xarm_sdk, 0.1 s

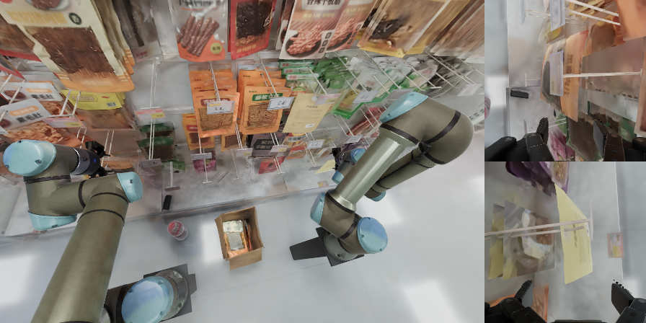R 434 -625 327, 38 -24 -89, -91 7 -40, 87. L 459 496 653, 45 -3 -89, 89 -6 45, 54. Camera 24 160 1314, 45 -20 -87, -25 -96 9
right.set_servo_cartesian([433.7, -625.3, 326.7, -155.7, -11.1, -99.4])
right.set_gripper_position(848)
left.set_servo_cartesian([459.4, 495.9, 653.4, 153.0, 0.0, 86.0])
left.set_gripper_position(526)

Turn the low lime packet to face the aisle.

right.set_servo_cartesian([437.3, -623.0, 323.4, -155.5, -10.8, -98.8])
right.set_gripper_position(849)
left.set_servo_cartesian([459.2, 496.0, 653.2, 153.0, 0.0, 86.0])
left.set_gripper_position(527)
